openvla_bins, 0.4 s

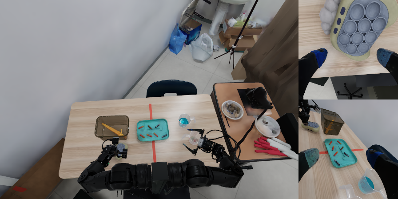R 230 233 1058, -90 -33 29, 38 -91 14, 86. L -225 378 1171, 0 42 91, 100 5 -3, 92. Camera 1244, 0 -53 -85

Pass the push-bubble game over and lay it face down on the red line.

128 128 128 128 128 128 235 128 132 135 128 128 128 255
